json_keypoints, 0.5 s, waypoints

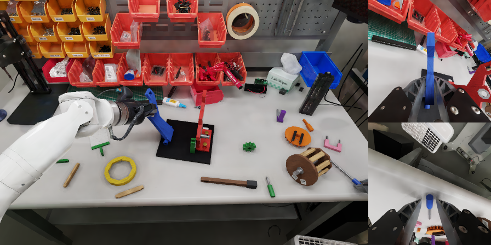R 474 -494 16, 39 24 -89, -54 84 -1, 31. L 618 203 117, 68 -42 -60, -6 -85 53, 12. Camera 85 38 672, 67 7 -74, 10 -99 0
{"right": {"points": [427.2, -523.3, 122.9, 487.3, -515.3, 16.3, 459.8, -472.8, 16.0]}, "left": {"points": [535.9, 253.8, 189.0, 616.8, 189.6, 125.7, 618.7, 216.8, 108.8]}}

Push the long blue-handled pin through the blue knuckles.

{"right": {"points": [426.8, -523.6, 118.6, 478.6, -502.3, 12.1, 467.8, -485.5, 12.0]}, "left": {"points": [535.9, 253.9, 189.0, 617.2, 194.8, 122.5, 618.3, 211.8, 111.9]}}
